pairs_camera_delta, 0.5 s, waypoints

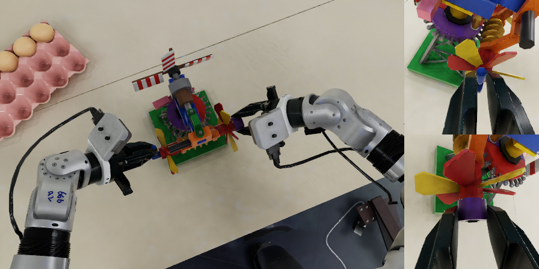R 67 -21 755, -79 13 59, -33 -91 -25, 24. L -89 26 712, 75 -23 63, 59 66 -47, 8. Camera 829, 0 -28 -96

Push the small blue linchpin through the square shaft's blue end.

R: rotation rx=+0.0 ry=+0.1 rz=+0.0 grip=-24 | L: position x=+1 y=+5 z=+7 rotation rx=-0.3 ry=-0.1 rz=-0.1 grip=-8
